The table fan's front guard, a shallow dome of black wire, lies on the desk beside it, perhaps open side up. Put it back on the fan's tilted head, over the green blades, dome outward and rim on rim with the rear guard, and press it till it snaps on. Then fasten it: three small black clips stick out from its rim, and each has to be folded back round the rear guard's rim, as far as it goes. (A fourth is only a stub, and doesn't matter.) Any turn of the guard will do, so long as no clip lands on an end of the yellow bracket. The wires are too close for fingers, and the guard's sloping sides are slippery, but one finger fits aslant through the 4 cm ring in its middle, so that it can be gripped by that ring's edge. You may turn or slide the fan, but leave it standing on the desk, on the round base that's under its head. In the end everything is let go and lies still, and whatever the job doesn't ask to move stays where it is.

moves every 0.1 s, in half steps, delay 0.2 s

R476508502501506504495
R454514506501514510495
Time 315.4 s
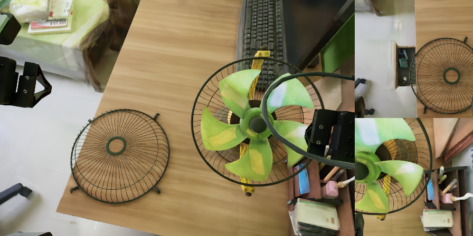C562 R564591293510587547598499480099 L430592321509588547598500481098

R404526512498504515487
R371530515497496518490
R352532520493486521484
R349532525490482524489
R351534532485480527483
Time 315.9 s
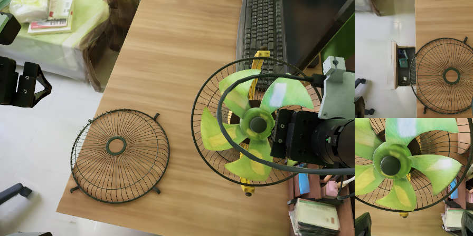C562 R543597296499590544599507488079 L430592321509588547598500481098

R349540539479476529488
R347540546475472532483
R343530547478468535488
R343532549478466539483
R343536547476464542488
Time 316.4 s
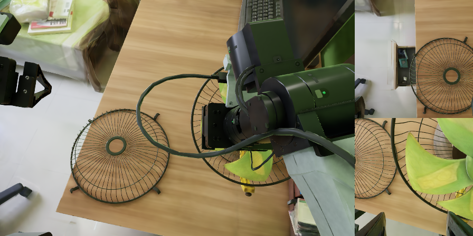C562 R513606304479594528598520506052 L430592321509588547598500481098

R346548544475464544483
R350556541475462546488
R354566534476462550489
R358572533477462552494
R368582524479464551500
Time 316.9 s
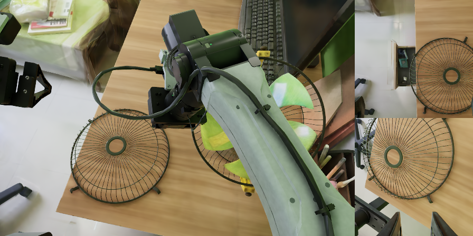C562 R485620314455589505588544519027 L430592321509588547598500481098

R374590518478466549500
R394590506479472543500
R408586498480476539500
R432564494484482531500
R448544491488486524500
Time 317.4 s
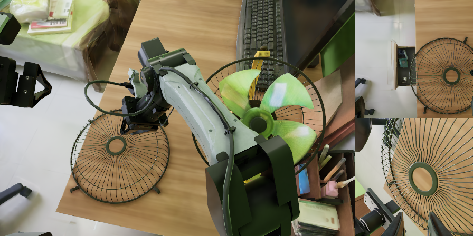C562 R465643318437576482572565523024 L430592321509588547598500481098

R464518491493490519500
R477502492495494514500
R483494492495494512500
R487494491494496510500
R489496489494496508500
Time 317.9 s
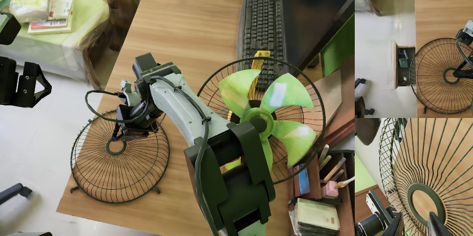C562 R460649318433571477567571524024 L430592321509588547598500481098

R489496489493496506500
R491498490495496505500
R493500491495496504500
R498502492
R501502496
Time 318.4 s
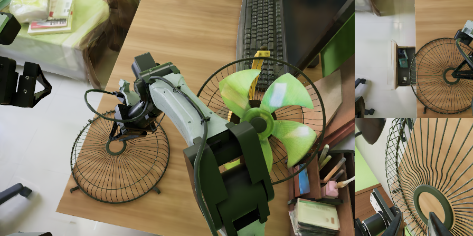C562 R459649318431568476564573524024 L430592321509588547598500481098

R503502497
R501500498
hold
hold
R489508497502502499500
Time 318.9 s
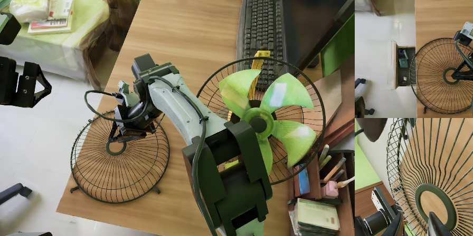C562 R458649317431567474563574524024 L430592321509588547598500481098

R478518494
R472526489
R473530487
R479530491
R482528497
R487526497
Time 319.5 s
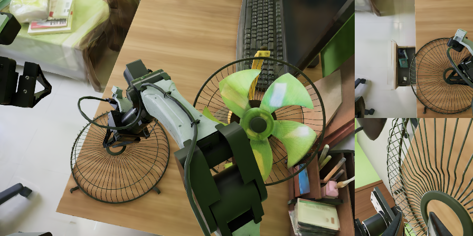C562 R454652314431567473562574524024 L430592321509588547598500481098

R490526494499504498500
R495522495
R498516501
R501514502
R502514501
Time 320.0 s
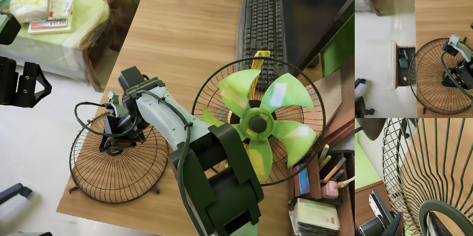C562 R451654313430567473562575524024 L430592321509588547598500481098

R502514499
R502514499
R508514492495502495477
R512512484492500492477
R509482489494500493491
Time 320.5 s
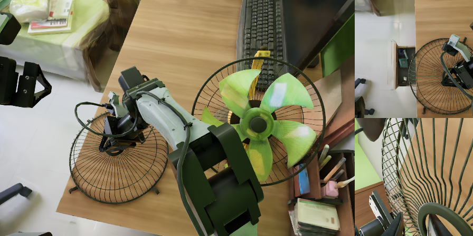C562 R451655313430567473562575523017 L430592321509588547598500481098

R507452494496500495491
R502434501501500498491
R499420511506500500491
R496432509509500502491
R498446507509500502492
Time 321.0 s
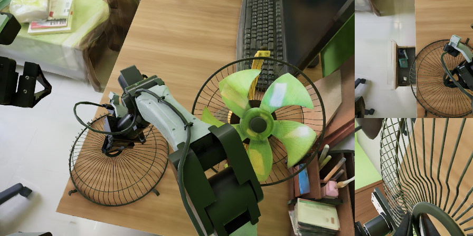C562 R452653312432567471564574521010 L430592321509588547598500481098

R502460501507500502492
R501462502507500502492
R501462502507500502492
R501460502507500502492
R499462504507500504492
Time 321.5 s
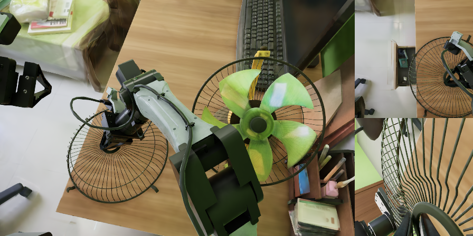C562 R452650313432567472564574521010 L430592321509588547598500481098

R497462505509500504492
R497466505507500504492
R497480505505500503492
R499496502
R500508500
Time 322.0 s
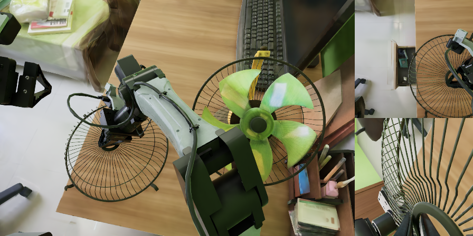C562 R452645313431568474564574523010 L430592321509588547598500481098

R501510498
R501510498
R499510498
R499510498
R501510498
R502510499
R499510498
R499510498
R497488513511520487492
R497468528524540473492
R500418521536554473492
R500358516549560482492
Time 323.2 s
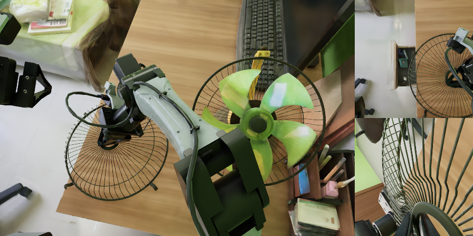C562 R452646313433570477567571521010 L430592321509588547598500481098

R517326510554566493492
R534326511552570500492
R560352508543574507492
R577372508539576512492
R595388505534578518492
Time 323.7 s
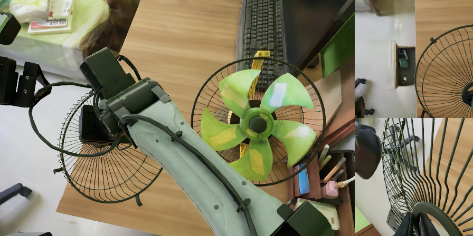C562 R454621308439578515579559514010 L430592321509588547598500481098

R601384505535576523492
R610382507536576532492 L502496508503496495500
R614384508537574537492 L506492513506492492500
R621396508536572540492 L530500512509490481489
R625404511536570542492 L554508508510488470489
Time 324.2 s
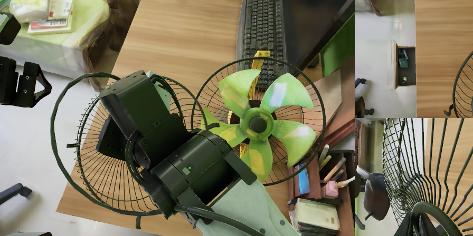C562 R474603301447568551575566491010 L430592321509587548598500482098

R633412515535570544492 L587526491510488460475
R633416517537570546492 L607532481512488451480
R633420517538568548492 L616532477514488446471
R633424517540566549492 L618530482514486444480
R636432521542566549492 L621526488515486442471
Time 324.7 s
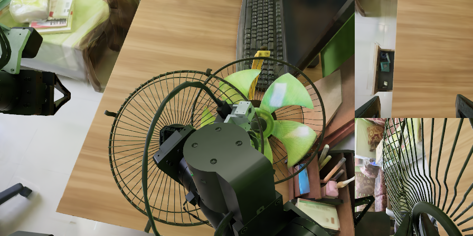C562 R498591297459547578552582477009 L443599318521584550598484486064

R634440521544566548492 L622524489515486440480
R627452523545564542492 L622522489514486438471
R620460523545560537492 L620514492516484438481
R602470526544554532492 L620514490514484438479
R592476525545550527492 L619516486514486438488
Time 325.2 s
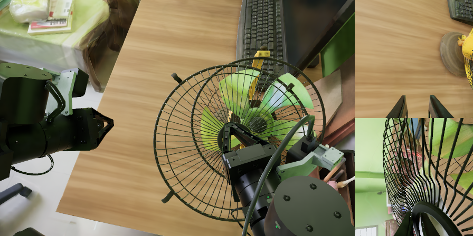C562 R524590297485526595521595477009 L467611309545572553588455485017

R569484525539542520492 L607524481510490447500
R558484521535536515492 L595530476506492455500
R543480519530530512492 L570522483503492466500
R534482518525524508492 L553522488502494477500
R527474513522518506492 L530504502503492482500
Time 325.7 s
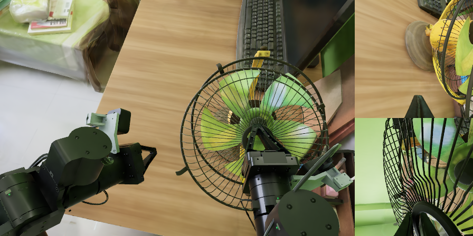C562 R536599301506516598507598483009 L489624299563558552574435484000

R523466508520514505492 L513494511505492488500
R520456505522512504492 L505488511506494490500
R519456503520512505492 L503490510504496493500
R519460503520512505492 L502496506503496495500
R517462502518512503492 L499498504
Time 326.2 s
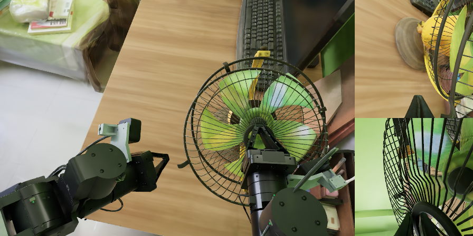C562 R538601302510514599505599486009 L494626298566553553569429485000

R515466502516510504492
R511474501511506503492
R504482501509502502492
R502490501
R498496501
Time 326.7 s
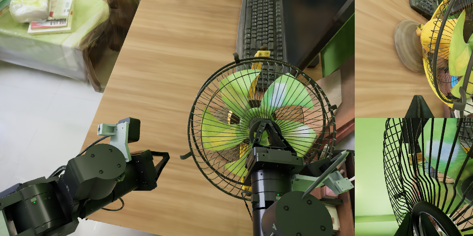C562 R540597303515507599502600492009 L494626299566552555569429485000

hold
R498504499
R498504499
R496506501
R498506501
R498506501
hold
R498504501
R500506506502498499492
R500508515508498498492
R503520520508498498492
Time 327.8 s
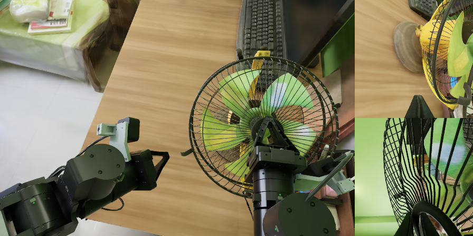C562 R540596303515506599502600494009 L494625299566551555568428485000

R502524522506498498492
R501518520506498498492
R499508519508498500492
R501514518502500499492
R505532517493500498492
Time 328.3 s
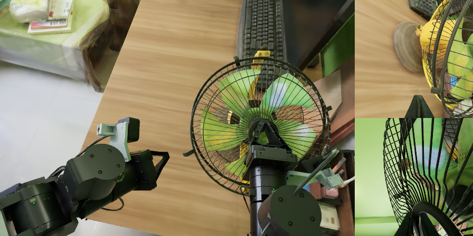C562 R541604306515507599503600493009 L494625299566551555568428485000

R506542513486500495492
R507554509480500495492
R505558505476502494492
R507564504472502495492
R505558503474502495492
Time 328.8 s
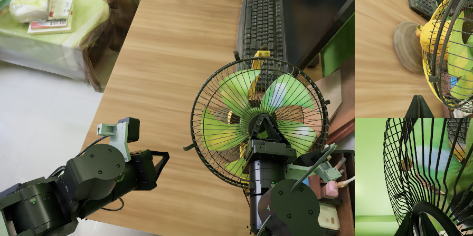C562 R542604309515505599503600495009 L494625299566551555568428485000

R505552503478502496492
R505540503482502497492
R503526503489502499492
R504522505491502498492
R504518505493502498492
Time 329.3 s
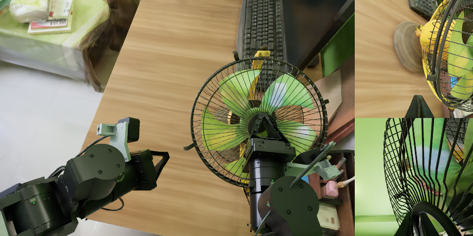C562 R542604310514506599503600494009 L494625299566551555568428485000

R505518505493502498492
R505518503493502498492
R505518503493502498492
R504518501494502500492
R504518501494504500492
